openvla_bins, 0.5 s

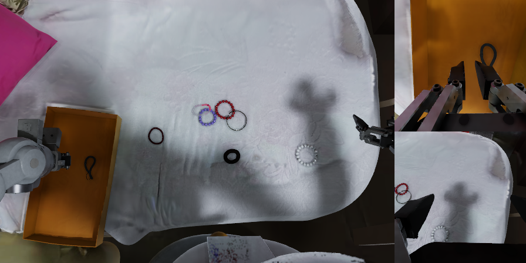R 408 -48 881, -19 -56 81, 97 -23 7, 98. L -352 76 1021, -1 6 100, 100 -1 1, 18. Camera 1099, 0 -31 -95

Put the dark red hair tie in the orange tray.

128 128 128 128 128 128 255 225 94 131 122 129 131 61
